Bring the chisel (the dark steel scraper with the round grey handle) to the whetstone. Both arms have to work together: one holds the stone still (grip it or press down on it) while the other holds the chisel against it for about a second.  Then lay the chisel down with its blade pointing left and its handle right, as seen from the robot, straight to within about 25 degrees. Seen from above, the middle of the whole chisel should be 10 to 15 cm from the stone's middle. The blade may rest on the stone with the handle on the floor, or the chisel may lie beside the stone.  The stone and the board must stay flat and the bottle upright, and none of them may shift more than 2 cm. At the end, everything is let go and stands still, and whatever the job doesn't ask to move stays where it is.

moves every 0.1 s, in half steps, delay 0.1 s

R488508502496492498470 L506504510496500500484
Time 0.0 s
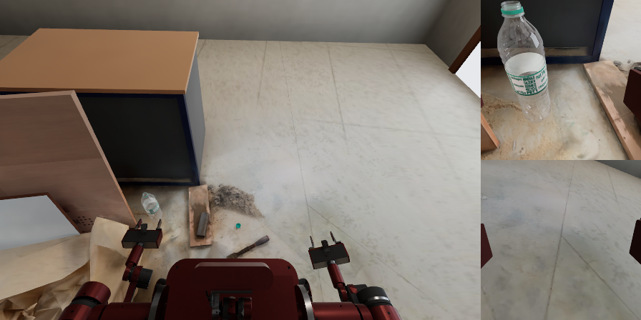C550 R609790370499535594594468512092e631773225 L397791385500536593600499501092e398785240

R486510508496486492470 L518514520490502500484
R474518514492476488494 L526516534486502500500
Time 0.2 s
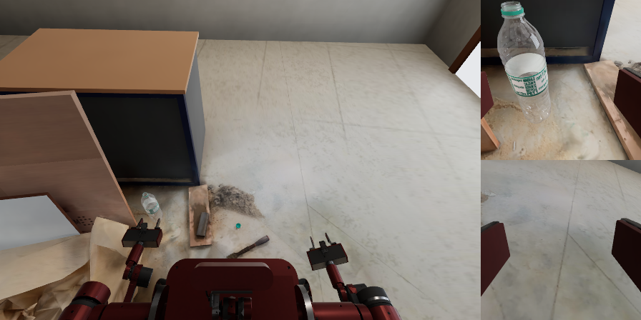C550 R606792370495537593593468517065e634772227 L398791386500538593600499501077e398786243

R460526518488468486500 L534520544482502502500
R452528522488462484500 L540520552478504502500
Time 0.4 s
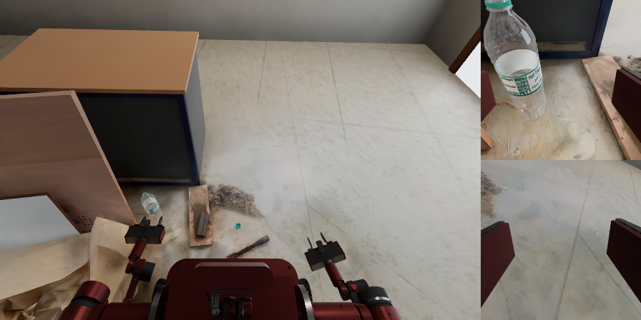C550 R601795371487541590589466529061e642771232 L400793391500543590600499500076e398787250

R442534524486458484500 L546522556476504500500
R440534530484458482500 L550520558476504500500
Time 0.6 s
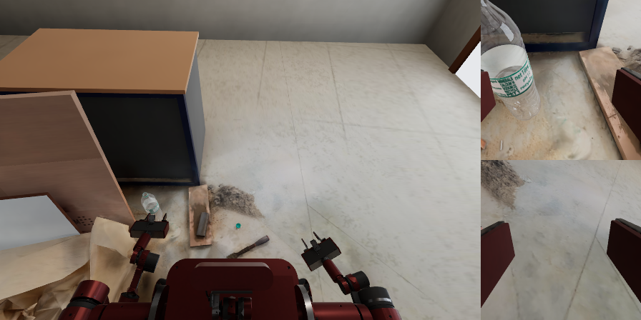C550 R594799372475548584582464545061e652770242 L404795396501551586600500499076e398788261

R434532532486458482500 L552518556474504500500
R432530534486460484500 L554518552472504502500
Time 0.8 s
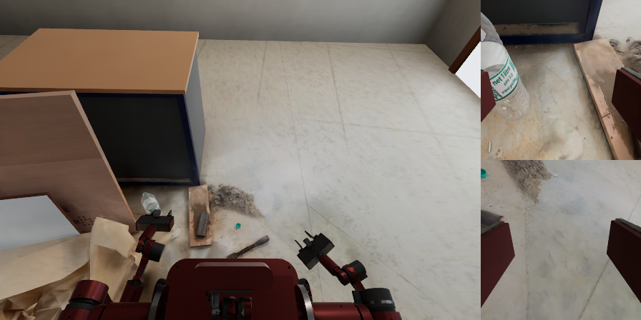C550 R586804374465555575570462561061e659769256 L409798402502559581600499498076e400788273

R466512524492480492500e508500572 L532510528484502502500e504492564
R464512526494478492500 L534508528486502500500
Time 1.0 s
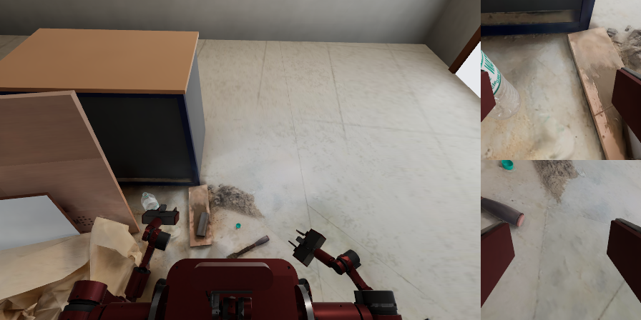C550 R579808377458561567560463571061e661769267 L414799407503566575600499497076e402787283

R472512520496482492500e498502556 L526514518486502502500e496490548
R460512528492478492500 L540508524482504500500
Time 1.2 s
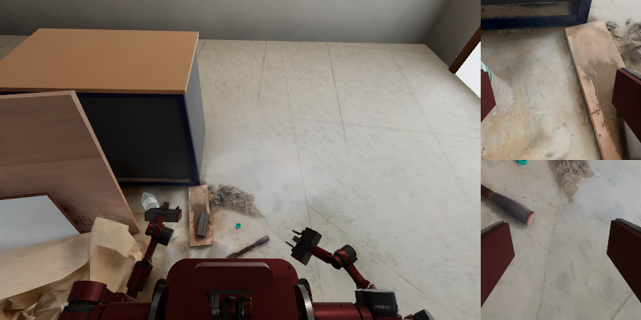C550 R575811378455565561552463577061e661769274 L417800410503570572600499497076e402786289

R470514518494482492500e488504558 L530512516486504502500e498486550
R460512528494480492500 L538506524484502500500
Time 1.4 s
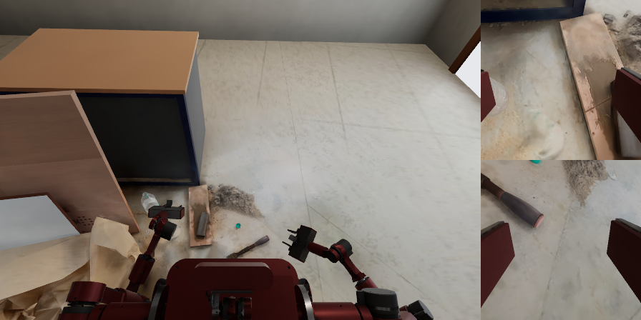C550 R570813379451568555544465583061e659770281 L421801412503574567600499496076e402784296

R470514518494482492500e482502556 L530514514484502500500e500482548
R460508528494478492500 L542510520486504500500
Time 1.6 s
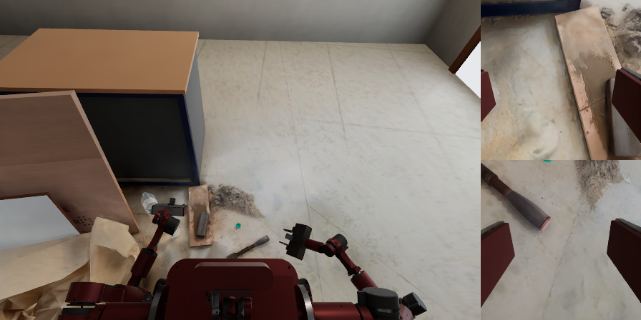C550 R566815380449571549536466587061e657770288 L424802414504578563600498496076e403782302

R476514518494482492500e480498554 L528518508488502502500e502486534
R462508526492478494500 L542514516488502500500
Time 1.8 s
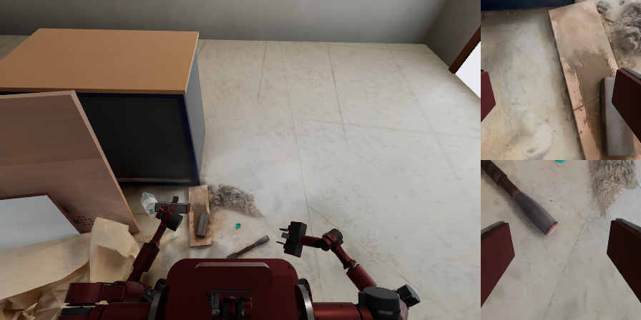C550 R562818381448574542527468591061e654771294 L427804416504581559600498495076e403780307

R476512518494484492500e476496552 L530518510488504502500e504482536
R496492516e494498516 L512502502e480490520
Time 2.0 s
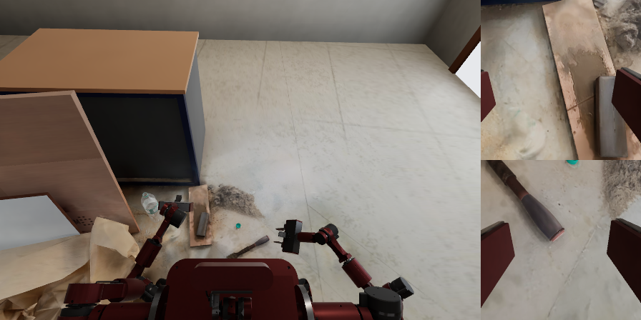C550 R558820383447577534518471594061e652771300 L431805418505583555600498495076e403778310

R482512516494482492500 L530518506490502502500
R482512516494482494500e476494548 L530522506490502502500e504484528
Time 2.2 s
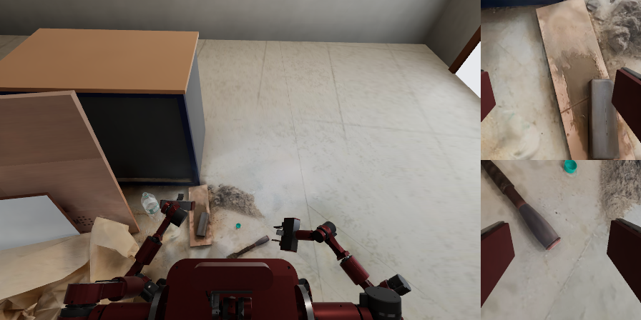C550 R556821383447579531514472595061e650770303 L432806419504584553600498495076e403777313

R470510522492478494500 L540522510490502500500
R482512516494482492500e470492548 L528520506490502502500e506484528
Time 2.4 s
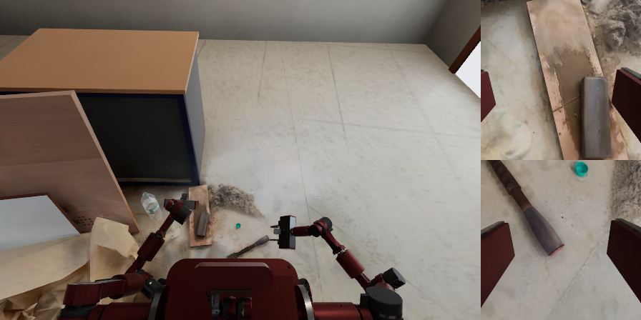C550 R553823384446581524505475597061e646770309 L436809420505586550600498494076e403775317

R496494514e492496514 L512504500e484490516
R488510512494484492500 L530520506492502500500
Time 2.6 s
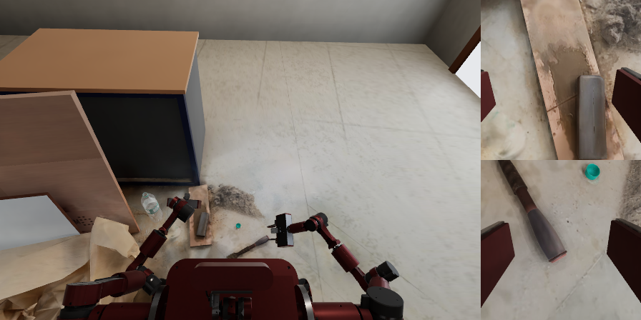C550 R550823385446582520499476597061e643769314 L439809421505588548600497494076e404773320

R488510514494484492500e474488544 L528524504492502502500e506486520
R480510518492478492500 L540526506492502502500
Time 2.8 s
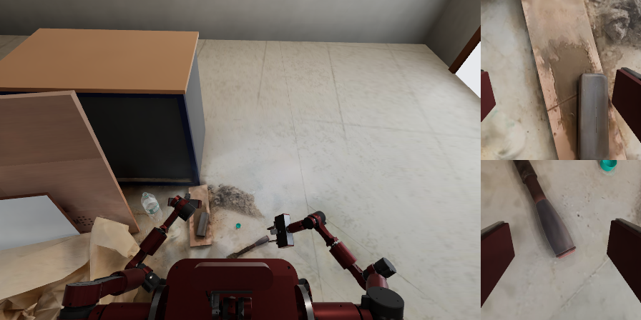C550 R549825385448584513492480598061e641768318 L441812421505589545600498494076e403772322

R490510514494482494500e468486542 L530520504494502500500e508486522
R496494514e492494512 L512504498e482490514
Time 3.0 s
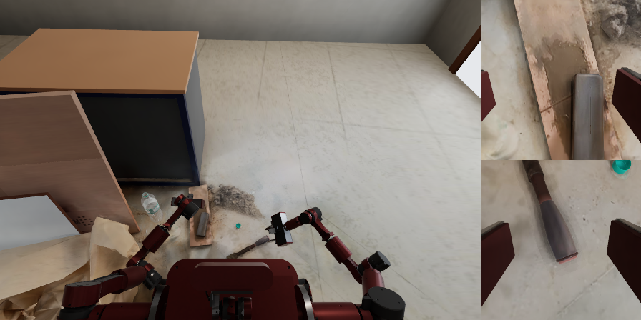C550 R547827385450586506483484597061e637767322 L444814422505590543600498494076e404770324

R494508512494484492500 L528524502494502502500
R496510510494484492500e468486538 L526524502494502502500e512484520
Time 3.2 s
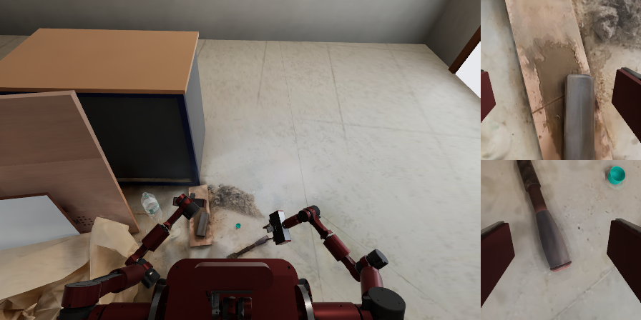C550 R547828385451587502479486597061e635766325 L445816422505591542600497494076e403769326

R496492512e490494512 L514504498e488488516
R494508510492482494500 L528524502492502502500
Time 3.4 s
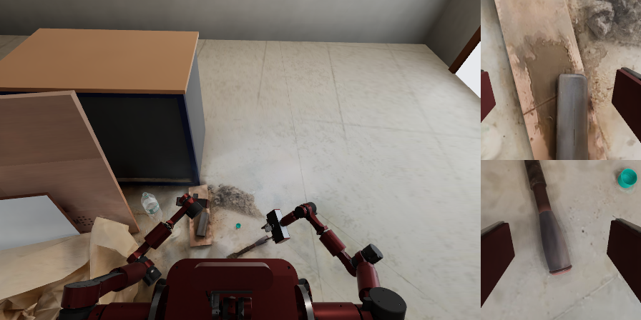C550 R544828386452587498474487596061e631764329 L449817423506591541600497493076e404767328

R496510510494482492500e462486534 L528524502492502502500e514482522
R494502512494484494500 L532520502496504500500
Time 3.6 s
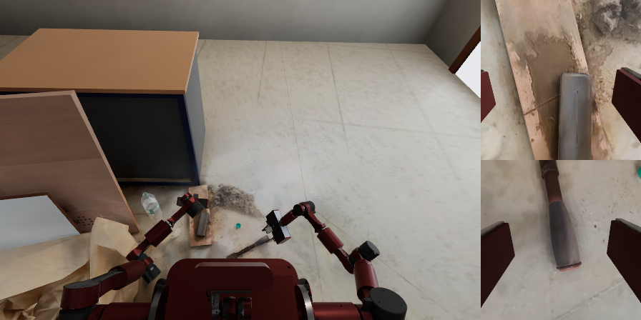C550 R545831386455589492466492594061e628763332 L450819423505592538600497494076e404765331

R500502510496488496500e472490520 L520518500e508490512
R498506508496486492500 L526520500496502502500
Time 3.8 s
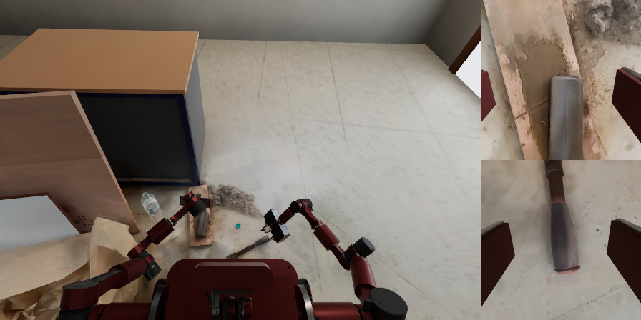C550 R545832386458590486460495592061e624762335 L452821424505593537600497493076e405764332

R502506508496488494500e470492518 L520516500e512486516
R500500510498494498500 L516512500496502500500
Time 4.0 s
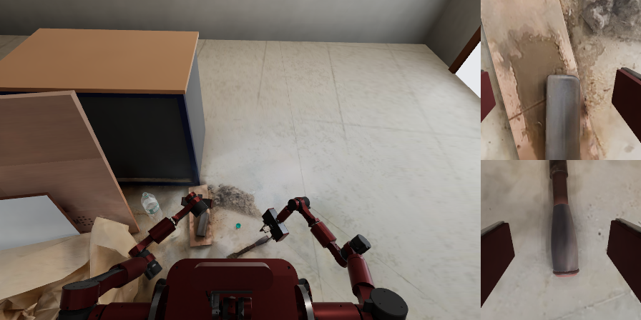C550 R544832386460590482455498589061e621761337 L455823424505593536600497493076e406762334

R504504506496490496500 L518516500
R508502508498496496500 L512510498
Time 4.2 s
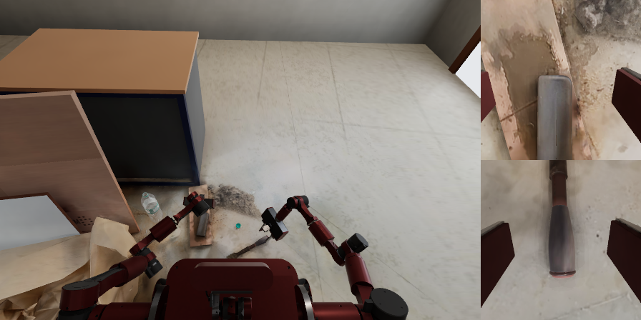C550 R544833386462590479452500588061e618761338 L456824425506594535600497493076e407761335

R502496510 L506504496
R504496508 L502504496
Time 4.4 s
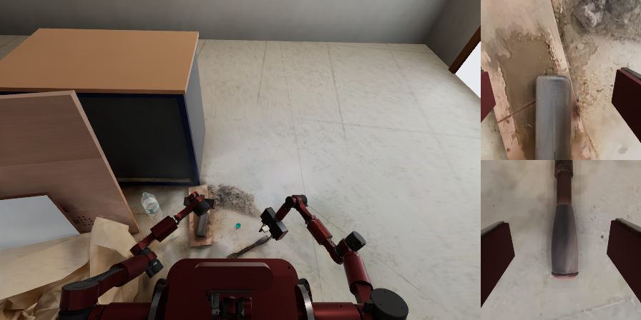C550 R544833386463590478450501587061e616760339 L457825425506594535600496493076e408761335

R504496508 L502504496
R504496508 L502504496
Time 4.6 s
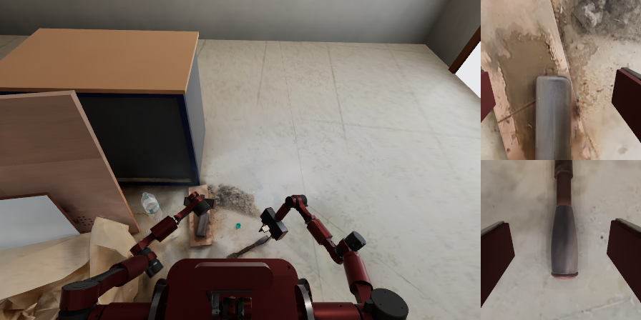C550 R544833386463590478450501587061e616760339 L457825425506594535600497493076e408761335

R506498508 L502502498
R506498510
R504496510
R504496508
R504498508
R504498508
R504496510
R506496510
R502510508 L498516496
R502512508e492506496 L498516496e494498502
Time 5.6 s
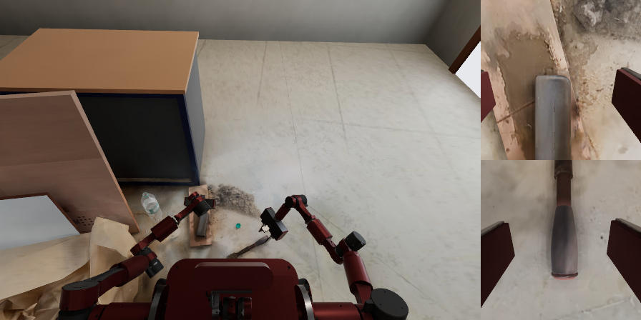C550 R543834386463590478450501587061e616760339 L457826425506594535600497492076e408761335

R500514508 L498520492
R498534508502500500500 L498540492500500502500
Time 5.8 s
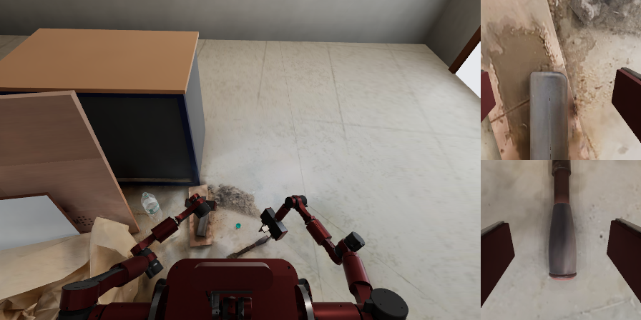C550 R543835386463590478451501587061e615761339 L458827424506594534600496492076e408762335

R496548508 L496558490
R498550506 L496562490
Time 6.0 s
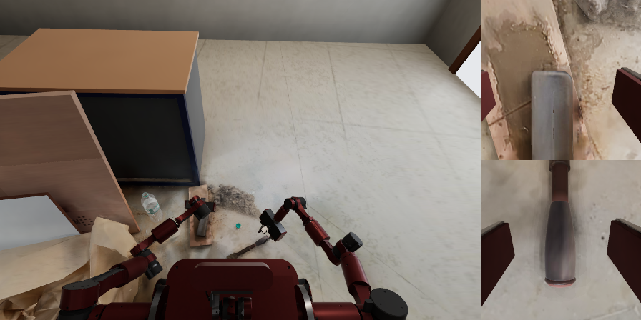C550 R542840386463590478450500587061e613762338 L457833423505594535600498492076e408762334

R502526506e482510490 L498536496e498500500
R502528508e478510490 L500534496
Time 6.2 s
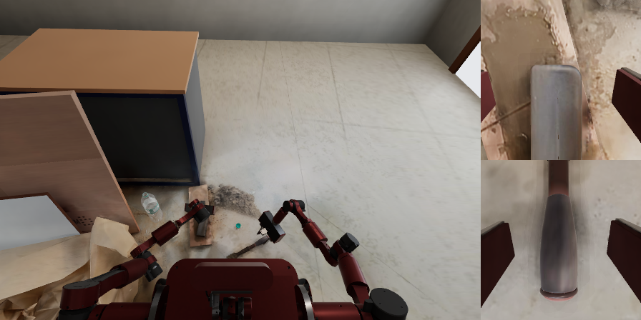C550 R542845386463590478450500587061e610763337 L456839422505594534600498492076e408763333

R502538508 L498542498
R502520506e490504496 L500526496e500496504
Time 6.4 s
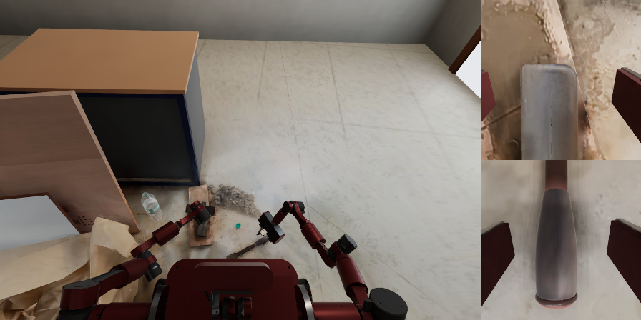C550 R542848386463590478450500587061e608764336 L457842422505594534600498492076e408763333

R504516508 L500522498
R504520508 L498524502
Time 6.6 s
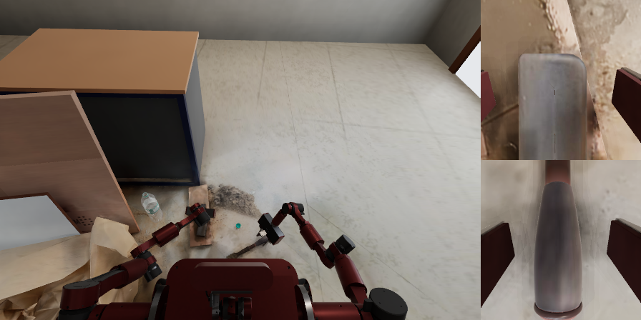C550 R542850386463590478450500587061e606764336 L456845421505594534600498492076e408763333

R504508506e496502498 L500512500e502496506
R504506508 L502510500
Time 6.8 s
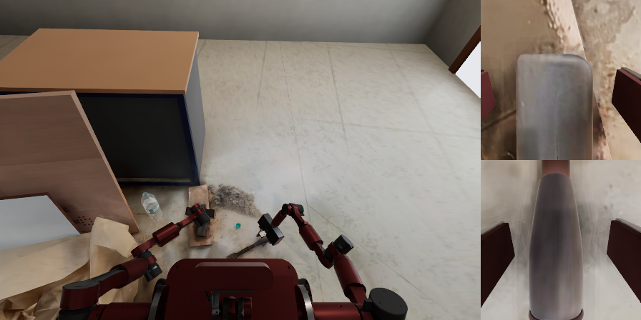C550 R542852386463590478450500587061e605764336 L456848421505594534600498492076e408763333

R506508508 L500512500
R506504508 L500508500
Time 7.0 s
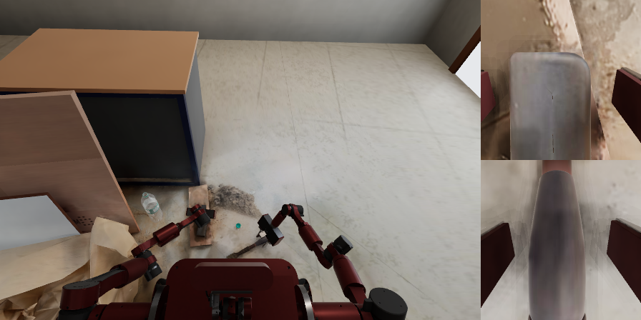C550 R542853386463590478450500587061e604764336 L456849422505594534600498492076e408763333

R504500508502500498460 L500504500500498500460
R504500508502500498460 L500500500500498500460
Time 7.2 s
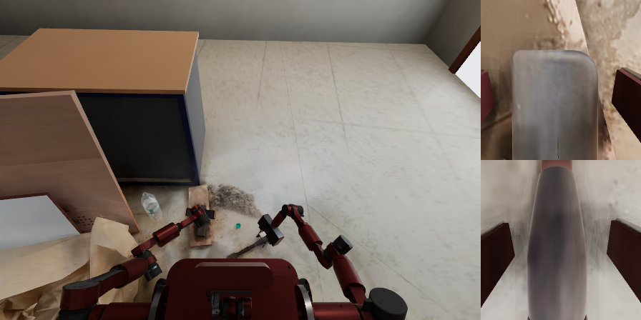C550 R542854386463590478450501586048e604764336 L456850422505594534600498492063e408763333

R506498508502502500464 L500498500500500500460
R506498508502502500467 L500500500500500500460
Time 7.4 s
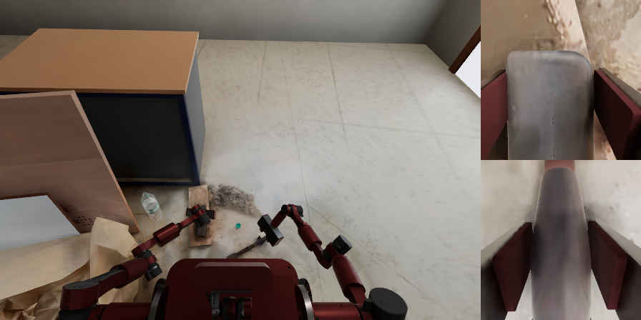C550 R541854386464591478449500586034e603764336 L456850422505594534600498492049e408763333

R506498508502502500467 L500500500500500500460
R506498508502502500467 L500500500500500500460
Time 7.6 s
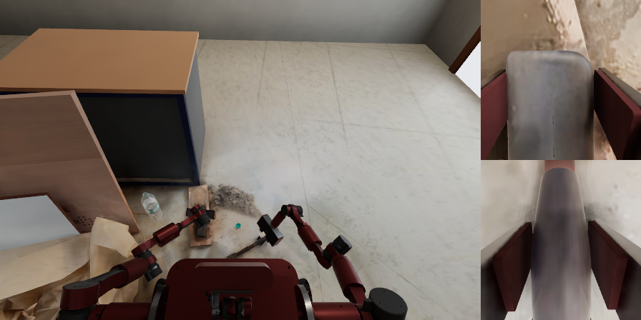C550 R541854386463591478449500586034e603765336 L456850422505594534600498492049e409763333

R506498508
R506498508
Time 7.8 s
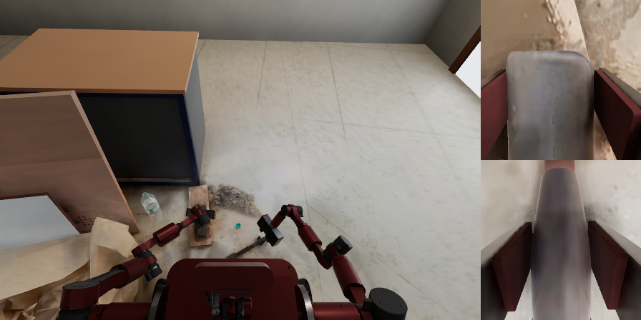C550 R541854386463591479449500586034e604765335 L456850422505594534600498492049e409763333

R506498508
R502498506
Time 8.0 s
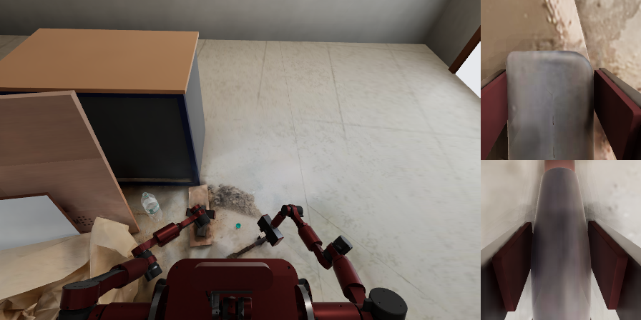C550 R541854386463591479449500586034e604765335 L456850422505594534600498492049e409763333

R502498504
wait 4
R496486498
R492472494498500500490
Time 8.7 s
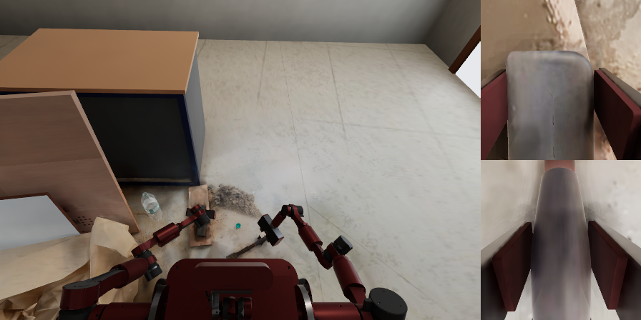C550 R541854386464591479450500587034e604765335 L456850422505594534600498492049e409763333

R482456500498506500490
R476442506500514500490
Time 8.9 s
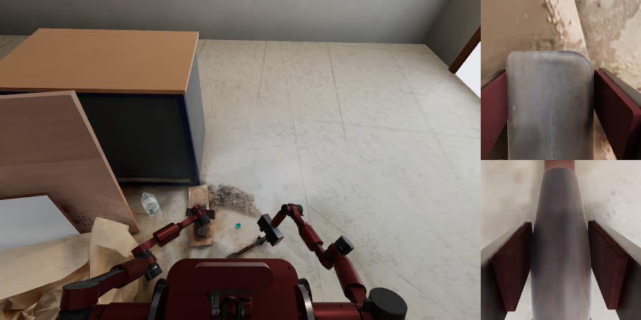C550 R540850385464591479451501587034e605765335 L456850422505594534600498492049e409763333

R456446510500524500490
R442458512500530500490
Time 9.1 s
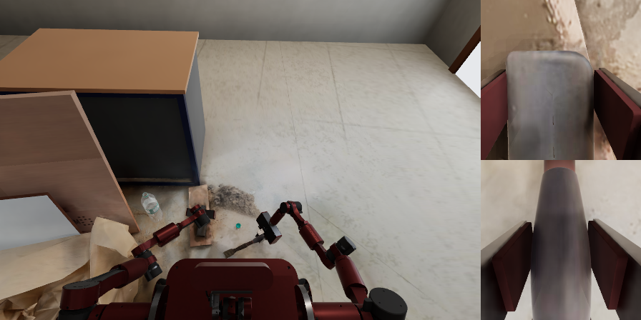C550 R537844386462591481458501591034e607765335 L456850422505594534600498492049e409763333

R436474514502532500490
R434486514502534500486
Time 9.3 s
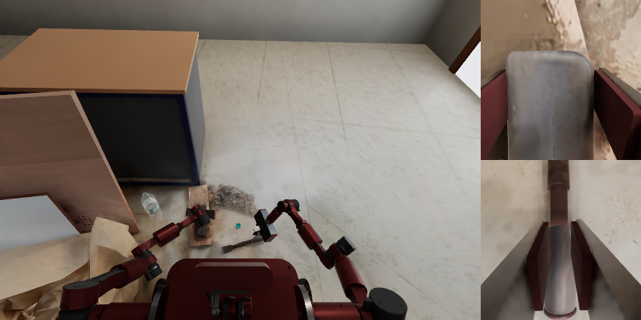C550 R530839389460591487470501595007e605765335 L456850422505594534600498492049e409763333

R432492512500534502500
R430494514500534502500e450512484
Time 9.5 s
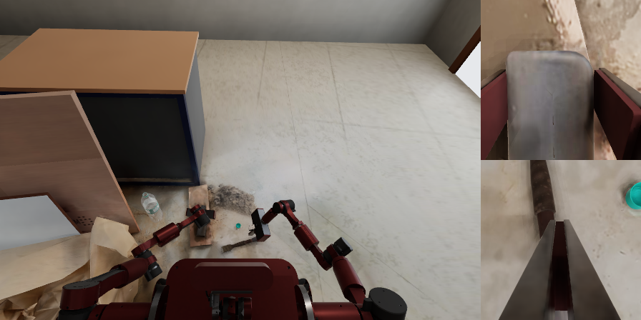C550 R523838390459591492484501599000e602766334 L456850422505594534600498492049e409763333

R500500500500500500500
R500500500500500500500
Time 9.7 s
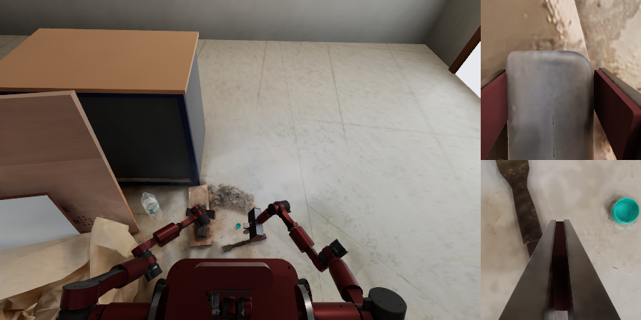C550 R518837391458590496491500600000e598767333 L456850422505594534600498492049e409763333

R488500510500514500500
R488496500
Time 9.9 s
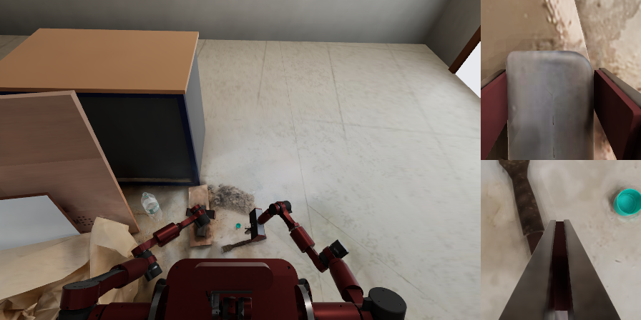C550 R518838391458591497494501600000e598767333 L456850422505594534600498492049e409763333

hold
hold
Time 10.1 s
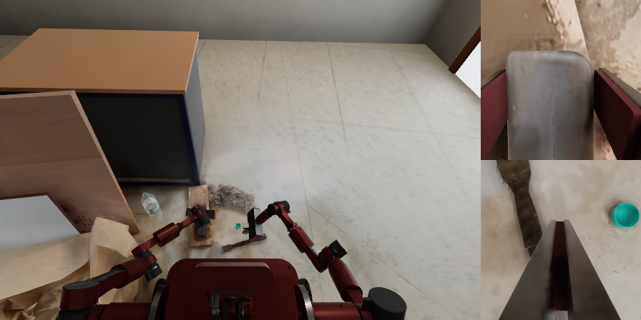C550 R517837391457590497494500600000e597767332 L456850422505594534600498492049e409763333

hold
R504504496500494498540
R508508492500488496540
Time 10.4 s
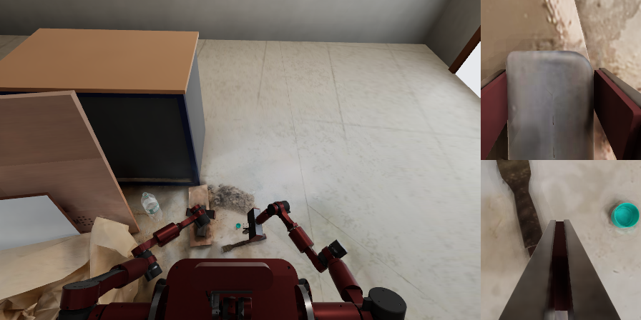C550 R517838391458591497493500600010e597767333 L456850422505594534600498492049e409763333

R512512488500484494531
R514516486502480492512
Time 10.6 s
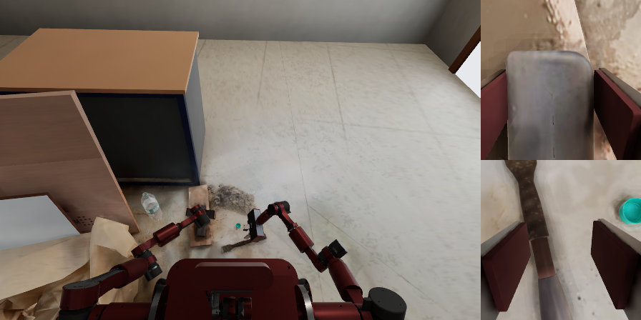C550 R519839390460591494488501599045e597767333 L456850422505594534600498492049e409763333

R514526484502480492500
R512534484502480494500
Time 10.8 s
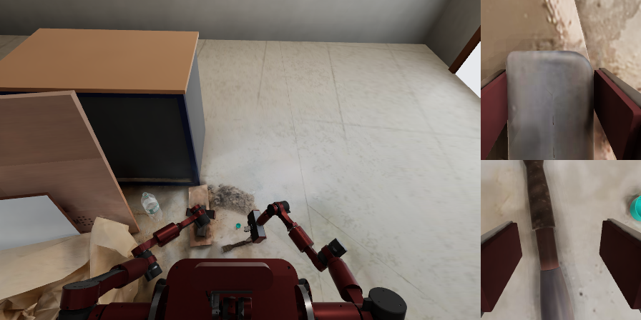C550 R521841388463593492480500598051e597766333 L456850422505594534600498492049e409763333

R510540488500484496500
R508542492500488496500
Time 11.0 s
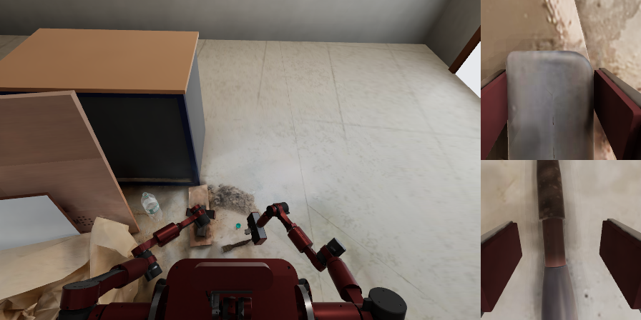C550 R522846387466593490473500596051e596766333 L456850422505594534600498492049e409763333

R504538494500494496500
R502532496500498498500
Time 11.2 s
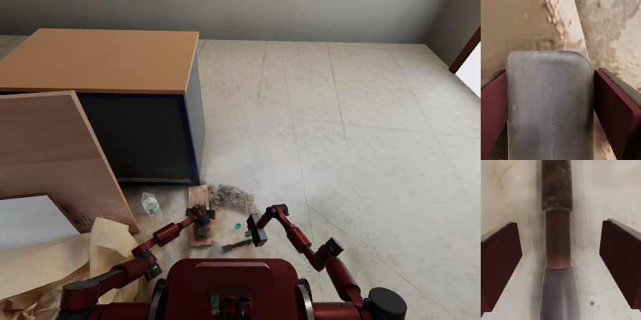C550 R523850386468594489469501595051e594766333 L456850422505594534600498492049e409763333

R500522498
R500514500
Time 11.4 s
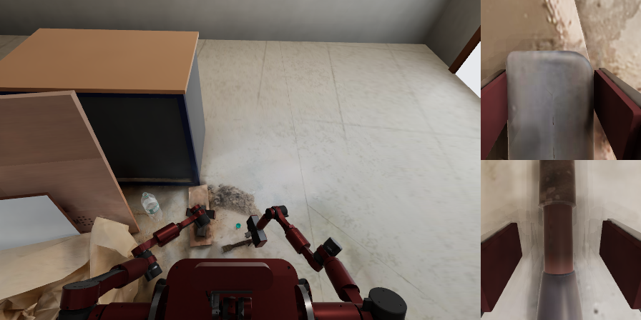C550 R523853386468594489468501595051e593766333 L456850422505594534600498492049e409763333

R498510500
R498506500
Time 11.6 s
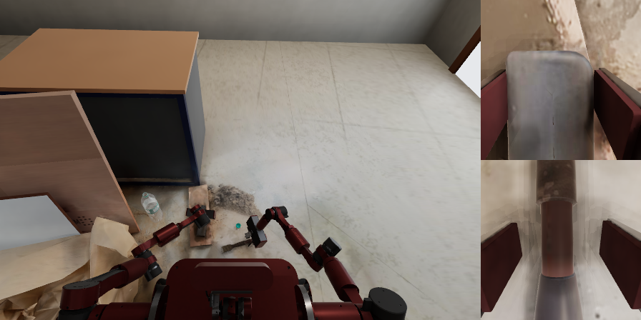C550 R523854386468594489468501595051e592766333 L456850422505594534600498492049e409763333

R498502500500498500460
R500500500500498500460
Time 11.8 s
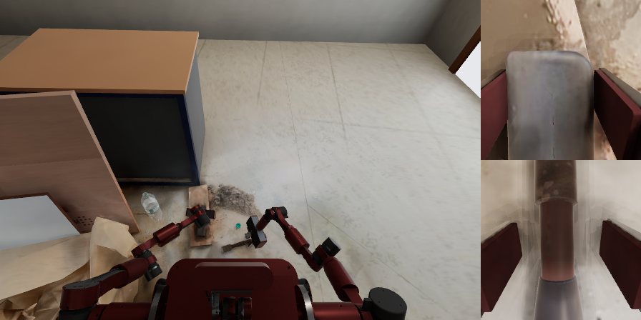C550 R523855386468594489468501595039e592766333 L456850422505594534600498492049e409763333

R500500500500500500474
R500500500500500500481
